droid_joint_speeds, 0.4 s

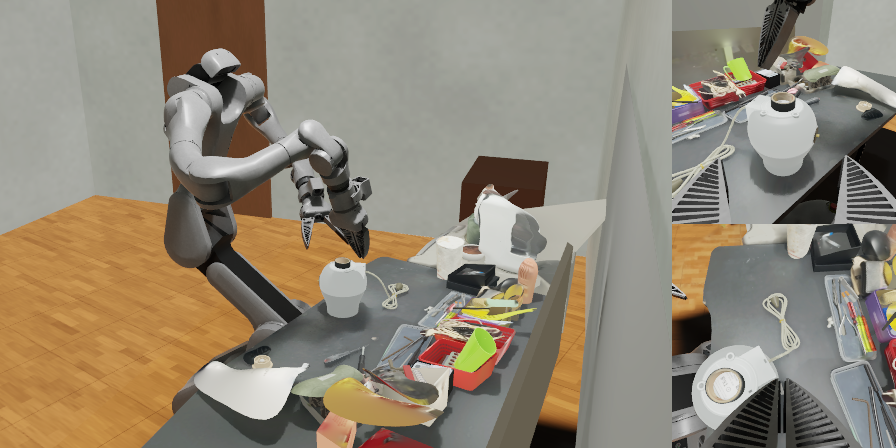R joints -18 -55 -51 -126 27 -78 51, 468 -85 193, 14 39 -91, 95 -31 1, 4. L joints 132 61 -10 -140 -31 8 -10, 309 66 144, 55 -70 -47, -79 -62 0, 119. Camera 968 -1667 884, -32 88 -34, 94 34 0

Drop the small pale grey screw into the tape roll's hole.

[-0.39, -0.19, 0.32, -0.39, 1.13, -0.01, -1.15, 1.00, 0.00, 0.00, 0.00, 0.00, 0.00, 0.00, 0.00, 0.00]
